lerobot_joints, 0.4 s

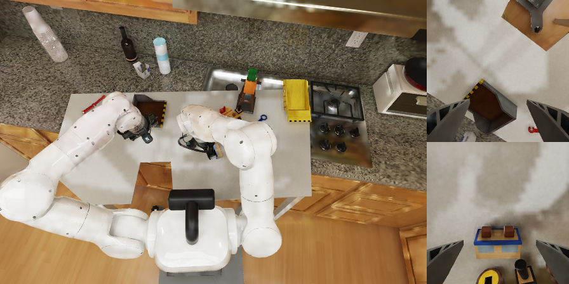R joints -126 96 122 -94 74 27 55, 403 -72 76, 8 -25 -97, 95 30 0, 86. L joints -79 -47 60 -111 -28 -13 -67, 417 207 225, 34 1 -94, -55 81 -19, 66. Camera -117 -39 1085, 48 -3 -88, -3 -100 2
{"right_j1.pos": -125.9, "right_j2.pos": 96.1, "right_j3.pos": 122.3, "right_j4.pos": -94.3, "right_j5.pos": 73.6, "right_j6.pos": 26.6, "right_j7.pos": 54.6, "right_grip.pos": 99, "left_j1.pos": -78.8, "left_j2.pos": -46.9, "left_j3.pos": 59.5, "left_j4.pos": -111.1, "left_j5.pos": -28.3, "left_j6.pos": -13.3, "left_j7.pos": -67.4, "left_grip.pos": 77}

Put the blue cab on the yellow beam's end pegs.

{"right_j1.pos": -128.0, "right_j2.pos": 95.0, "right_j3.pos": 120.6, "right_j4.pos": -96.0, "right_j5.pos": 72.2, "right_j6.pos": 25.2, "right_j7.pos": 51.2, "right_grip.pos": 100, "left_j1.pos": -78.9, "left_j2.pos": -47.0, "left_j3.pos": 59.7, "left_j4.pos": -111.1, "left_j5.pos": -28.3, "left_j6.pos": -13.4, "left_j7.pos": -67.2, "left_grip.pos": 78}
